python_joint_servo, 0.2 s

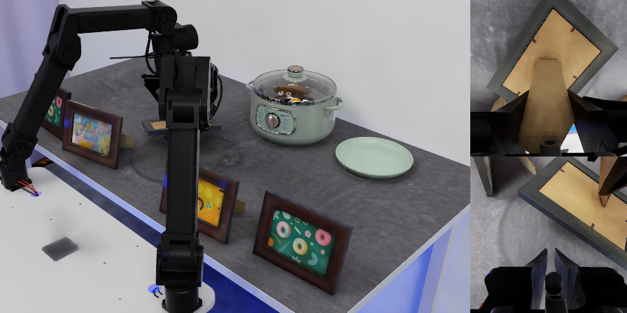R joints 40 119 95 -41 -20 -48, 337 54 83, 8 51 -86, 99 2 10, 10. L joints -16 123 119 -85 12 -23, 386 155 127, -5 -19 -98, 13 -98 18, 52. Camera -496 -897 772, 63 59 -50, 68 -73 1
right.servo_j([0.706, 2.081, 1.652, -0.720, -0.346, -0.844])
right.gripper.move(0.010)
left.servo_j([-0.287, 2.154, 2.072, -1.490, 0.206, -0.404])
left.gripper.move(0.052)

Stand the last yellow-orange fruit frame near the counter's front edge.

right.servo_j([0.798, 1.828, 1.460, -0.676, -0.230, -1.001])
right.gripper.move(0.020)
left.servo_j([-0.312, 2.178, 2.167, -1.614, 0.275, -0.686])
left.gripper.move(0.012)
